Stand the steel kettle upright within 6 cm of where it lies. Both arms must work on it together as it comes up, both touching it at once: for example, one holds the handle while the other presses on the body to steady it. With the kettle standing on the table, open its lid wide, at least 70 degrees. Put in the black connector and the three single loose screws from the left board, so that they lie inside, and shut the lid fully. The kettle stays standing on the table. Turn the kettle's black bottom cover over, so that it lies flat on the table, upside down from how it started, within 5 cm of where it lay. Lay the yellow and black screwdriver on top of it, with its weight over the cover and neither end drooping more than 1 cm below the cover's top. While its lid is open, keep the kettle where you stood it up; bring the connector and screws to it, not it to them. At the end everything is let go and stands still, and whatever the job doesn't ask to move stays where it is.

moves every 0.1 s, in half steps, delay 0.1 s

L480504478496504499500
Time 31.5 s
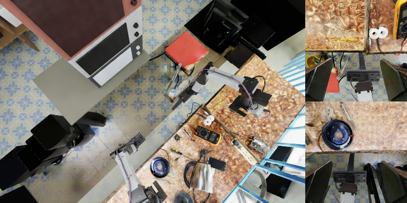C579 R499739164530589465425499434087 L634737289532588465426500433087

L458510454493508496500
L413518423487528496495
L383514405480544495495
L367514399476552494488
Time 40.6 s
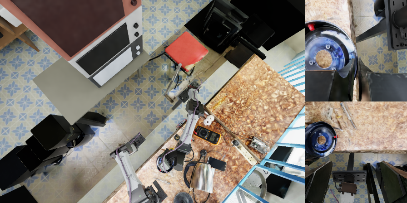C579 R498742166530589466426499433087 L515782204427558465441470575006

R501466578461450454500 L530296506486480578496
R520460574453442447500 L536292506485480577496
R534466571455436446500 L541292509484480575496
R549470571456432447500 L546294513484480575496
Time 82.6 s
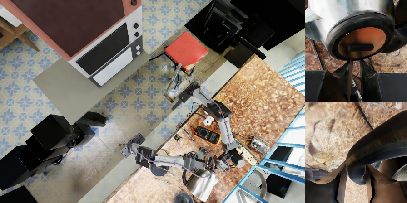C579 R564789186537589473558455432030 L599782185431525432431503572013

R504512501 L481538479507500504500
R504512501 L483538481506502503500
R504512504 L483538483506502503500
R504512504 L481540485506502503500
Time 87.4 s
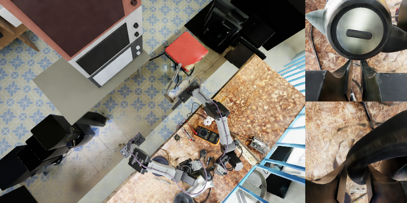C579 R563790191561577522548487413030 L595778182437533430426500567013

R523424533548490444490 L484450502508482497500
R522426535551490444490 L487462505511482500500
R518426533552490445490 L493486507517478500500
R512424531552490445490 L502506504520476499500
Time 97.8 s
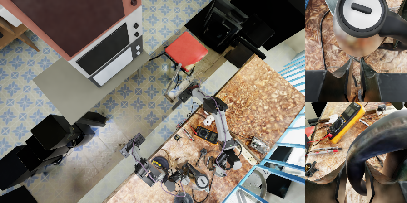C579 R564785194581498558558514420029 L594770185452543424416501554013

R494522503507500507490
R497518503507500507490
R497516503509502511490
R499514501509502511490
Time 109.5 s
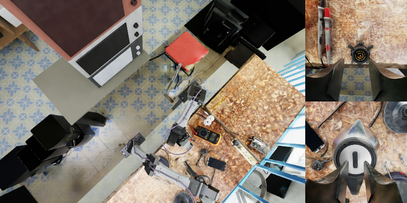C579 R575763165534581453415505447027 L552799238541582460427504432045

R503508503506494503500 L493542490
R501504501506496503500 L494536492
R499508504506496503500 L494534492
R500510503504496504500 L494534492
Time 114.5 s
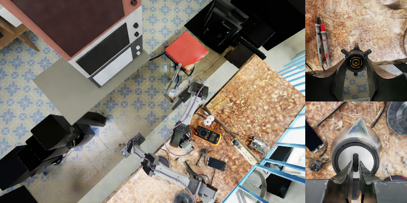C579 R575766165538579452417506444010 L553789232533579447417497444036

R509466484455508471491 L535424448465544502490
R507464487453510469491 L537422438463546504490
R504460487450512466491 L539418435459548505490
R501460490450512466491 L539416432456548505490
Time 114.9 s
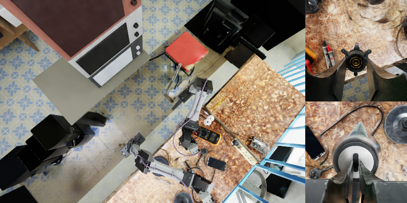C579 R575764166546566440418507444010 L562782226521573434408491461036

R498460493450512466491 L538414431456550505490
R500466492460512473491 L517426447462540505490
R497466492461512471491 L517426447460540504490
R493464496460512470491 L521422443459542505490
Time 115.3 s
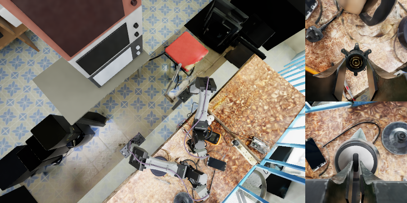C579 R575762167553547429418506443010 L571777218507565424404485478036

R487470496468512475491 L514428453463536504490
R483468498467514474491 L527426446460536504490
R480468501464514471491 L527422434458540504490
R477470501471514472491 L515426440462536505490
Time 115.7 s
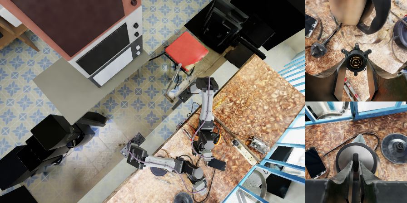C579 R576760168556531423419505442010 L577772213494558419402482494036

R473470502470514471491 L527428434460536504490
R470468505467514468491 L525430436459542502490
R466470509464514466491 L532428426455548504490
R463470509464516466491 L542426427453548503490
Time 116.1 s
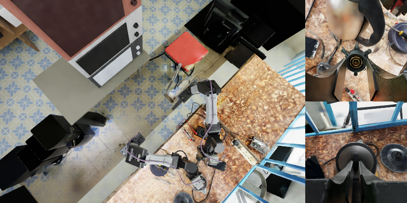C579 R575759169558513420419504442010 L583768205480548415403479511036

R463472509465516467491 L535428431452552501490
R465474511467516468491 L525426439452554501490
R465478511469514468491 L520430444452554501490
R463480509472514471491 L517436453455552501490
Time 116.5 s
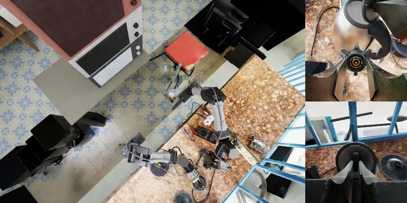C579 R573758171558494419419504442010 L592764195465536413407478529036

R465482508480514475491 L506448470462542500490
R466488507484514479491 L501452476465540499490
R465492505488512480491 L498456482465538499490
R465496505491512483491 L502456477465536499490
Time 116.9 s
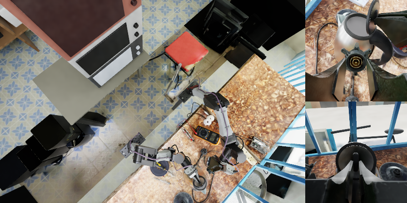C579 R573758172556478420418503442010 L596760187447522418415482550036

R466500504495510487491 L505464483467534499490
R469502504500510492491 L504466487470534499490
R470506502503510494491 L501468490470534499490
R472506504504510496491 L500470494474528498490
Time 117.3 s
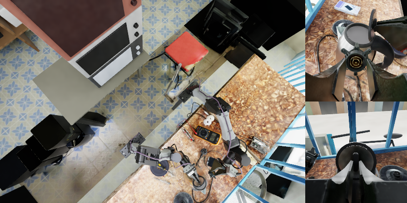C579 R572758173555473421418504442010 L598758183438513423422486561036

R472506504506510497491 L498474496472530498490
R472506504506508497491 L498476496470534499490
R472504504506508497491 L498478496472532501490
R472506504506508497491 L500484503482522502490
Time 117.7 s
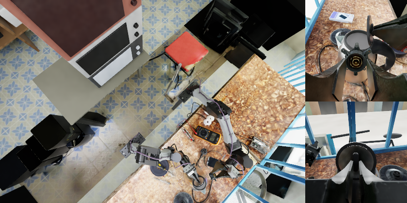C579 R572758173554473420418504443010 L598756180427504432432495573036

R472506504506508497491 L499484510489514500490
R476504502504508498491 L497478511492510500490
R483502500504506501491 L500480508493506499490
R490500499 L502482507494506500490
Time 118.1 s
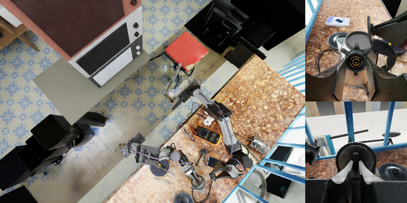C579 R569758174552473419417507445010 L597756180423501436436497577036

R494500497 L503486506
R496500496 L503490503
R497500497
R498500496
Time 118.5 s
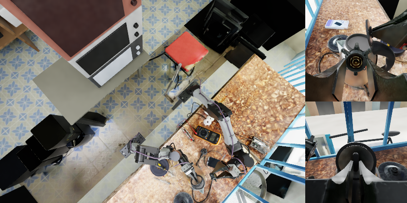C579 R569758174552474418417507445010 L598753181421499438438500579036

L499504499
L500506500
L501506499
L499504499
L500504500
L501504499
L501504499
L500504500
L501504499
L500504500
L500504500
L500504500
L500504500
L500504500
L500504500
L500504500
R499504501500500503514 L500504500
R499506501500500503510 L500504500
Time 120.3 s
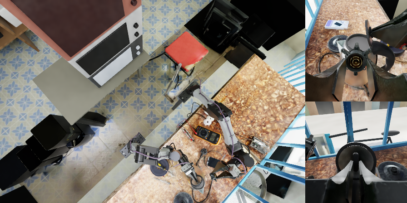C579 R569758174551474418416506445010 L598753181421499438438500579036

R499512501506500508508 L500504500
R500512503513498510500 L500504500
R500510503522496512500
R501510501527496512500
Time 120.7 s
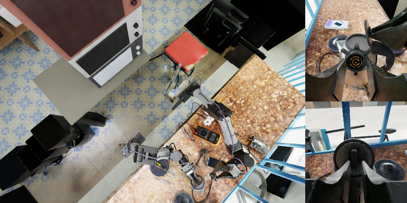C579 R568759174552479417415501447019 L598753181421499438438500579036

R506510500530496512500
R508508500531496511500
R513502498530496506500
R511498494526498502500
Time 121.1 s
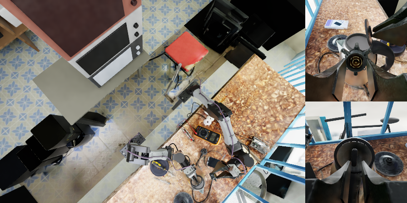C579 R567759175555494416416500445019 L598753181421499438438499579036

R513496493518498498500
R513494493513498493500
R513492495508498488480
R511488497507498487480
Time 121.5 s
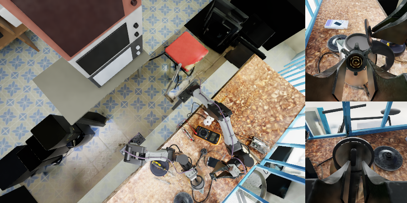C579 R567760174554502416416499446019 L598753181421499438438499579036

R507478496500500483491
R507472496495502476491
R504468498488502472491
R501466501482502467491
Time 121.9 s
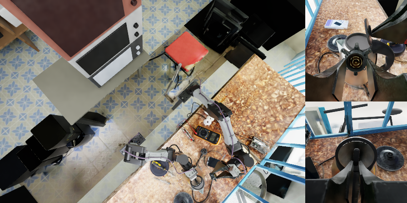C579 R568760174555501417417499445009 L598753181421499438438499579036

R500466506478502462491
R499466504476504461491
R497470506476504461491
R494472506478504462491
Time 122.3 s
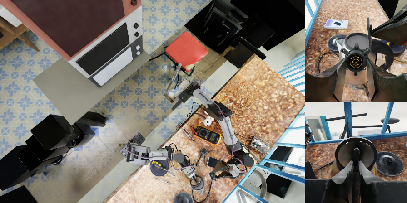C579 R567760175555490417417498445009 L598753181421499438438499579036

R496478504485502466491
R496484504489500471491
R497486503494500475491
R497486503497500477491
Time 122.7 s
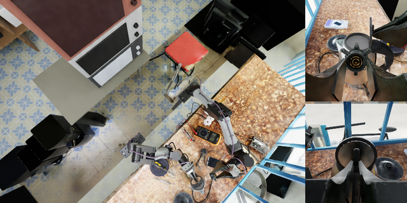C579 R567760176553480418416498446009 L598753181421499438438499579036

R499486501498498479491
R499486501498498479491
R499486501498498479491
R501484501499498480491
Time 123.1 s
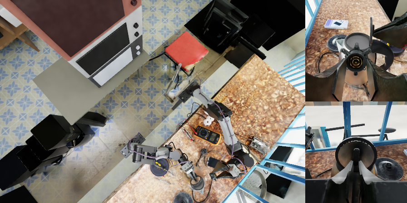C579 R567760176553479418416499446009 L598753181421499438438499579036

R501484501499498480491
R500484503500498483491
R500484503501498484491
R500484503501498487491
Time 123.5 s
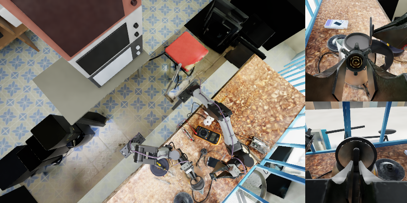C579 R567760175552477418415501447009 L598754181421499438438499579036

R500486503501498490491
R501486501501498490491
R501486501501496490491
R501486501500496492491
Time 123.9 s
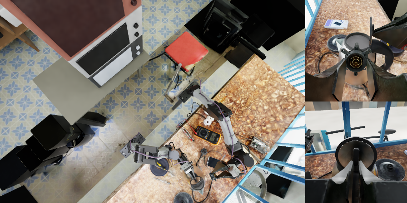C579 R567760175551476417415502447009 L598754181421499438438499579036

R502486504500496492491
R502486504498496493491
R502486504498498493491
R501486501498498493491
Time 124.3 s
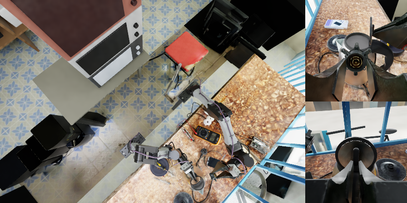C579 R567760175551476417416504447009 L598754181421499438438499579036

R501486501498498493491
R501486501498498493491
R502488504500498494491
R502486504498498493491
R501488501500498494491
R500486500
R500488500
R500492500497498494491
R500498500497498494491
R499506501500500497515
R497512503501500499515
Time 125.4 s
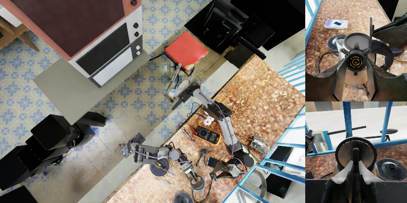C579 R567760176552476418416504446010 L598754181421499438438499579036

R486524515512500511513
R475548523523504531500
R471560525535504550500
R471580522543504571500
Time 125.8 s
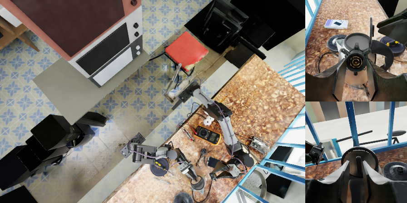C579 R567754178552471419420516443023 L598754181421499438438499579036

R472606509547506586500
R475622506551506598500
R469612509555506602500
R456590511561504602500
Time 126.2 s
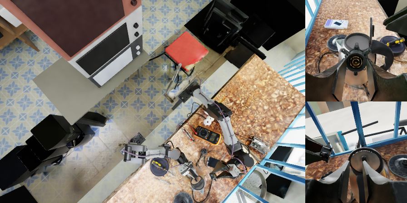C579 R567751181557484420423523441023 L598754181421499438438499579036

R448578514565504603500
R438574516571502606500
R430574519575498610500
R420572520581498615500
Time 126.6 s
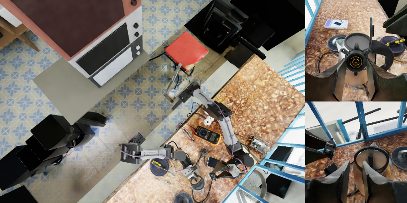C579 R571750183560498420423523441023 L598754181421499438438499579036

R418558519582498614500
R414542512583500610500
R404544508575502604500
R397552507568504600500
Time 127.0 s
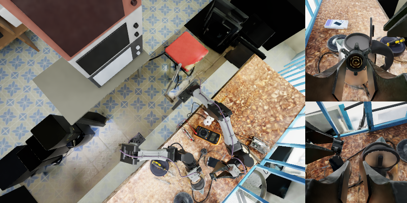C579 R575748184564513425424524439023 L598754181421499438438499579036

R391566507559506598500
R388578507551508595500
R387590506542508592500
R391602504533510587500
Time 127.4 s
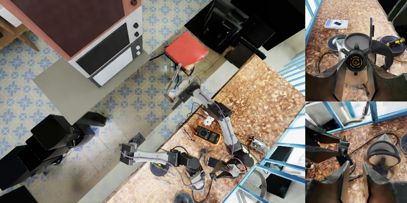C579 R575742185566528430425528440023 L598754181421499438438499579036

R394614501523510583500
R400620498515510577500
R408618495508508573500
R416606489502508568500
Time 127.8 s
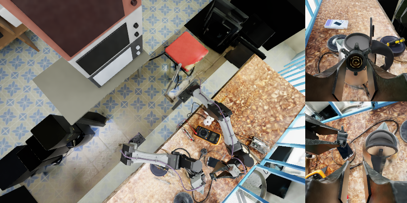C579 R572743187564542436423528442023 L598754181421499438438499579036

R419596487499508562500
R422588484497510561500
R423580485497510558500
R426570488497508552500
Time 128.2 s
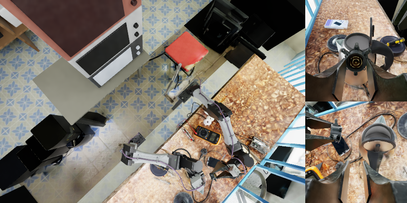C579 R570747187560548436421523443023 L598754181421499438438499579036

R429558493497506547500
R436548497498504540500
R445542503501502534500
R453536505502500530500
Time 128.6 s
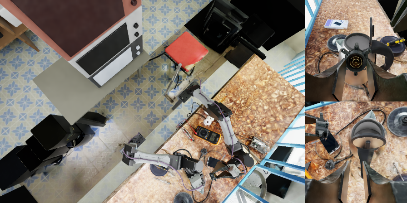C579 R567751185553552433417514445023 L598754181421499438438499579036

R461532507503500525500
R469526506503500520500
R476520505503500514500
R485512505502498510500
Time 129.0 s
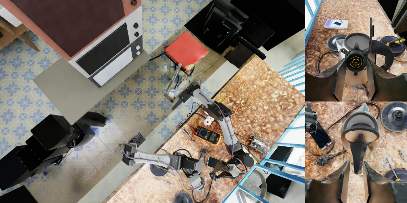C579 R563753185549556433416508446023 L598754181421499438438499579036

R490508504503498506500
R494504503
hold
hold
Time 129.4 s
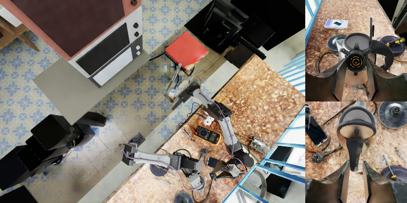C579 R561755185546558433416504446023 L598754181421499438438499579036

hold
R503498503
R503498503 L487502485
R503498503 L471506470
L461508457
L451510448
L445508445
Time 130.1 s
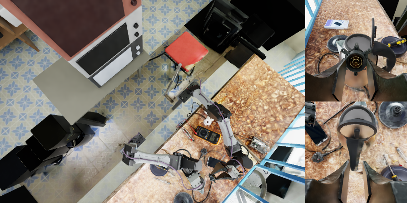C579 R561755186547559434416505445023 L595755178421499438438499579036

L449506446
L469500460
L476500464
L478500465
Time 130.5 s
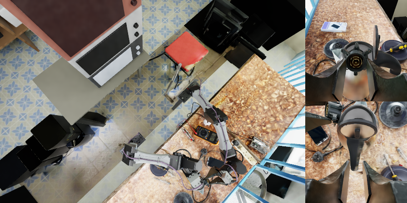C579 R561755186547559434417505445023 L587757171420500439440498580036

L475498465
L477502475
L475500479
L480498481
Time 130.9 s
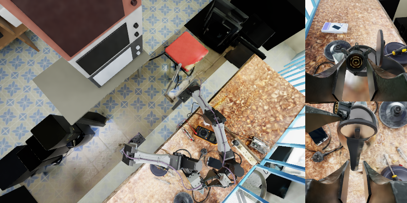C579 R561755186547559434417505445023 L584757168421500439439498579036

L481496479
L480496481
L478496482
L478496482
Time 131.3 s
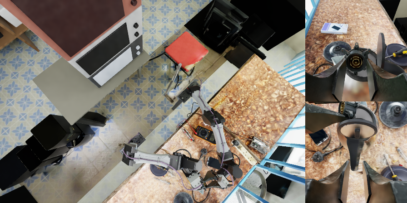C579 R561755186547559434417505445023 L582757166421500438438498579036

L480496484
L485496486
L490496490
L494496492
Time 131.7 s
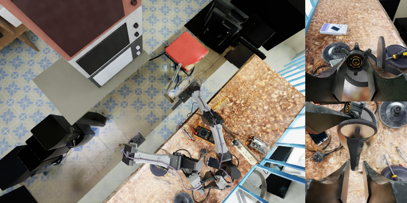C579 R561755186547559434417505445023 L580758165421500438438497579036

L496494490
L494494492
L494494492
L494496494
L496498496
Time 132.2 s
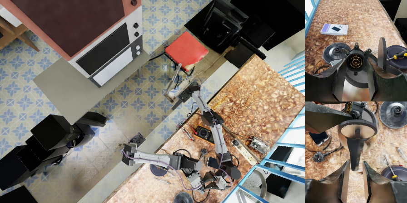C579 R561755186547559434417505445023 L580757164422500438438498578036

L497498497
hold
hold
hold
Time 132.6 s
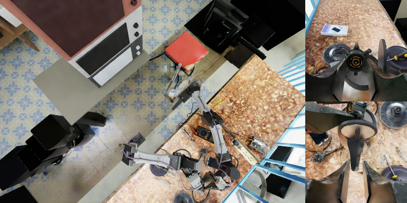C579 R561755186547559434417505445023 L579757164422500438438498578036

hold
L500506503
L500514503
L499520504
L499522504
L499512504
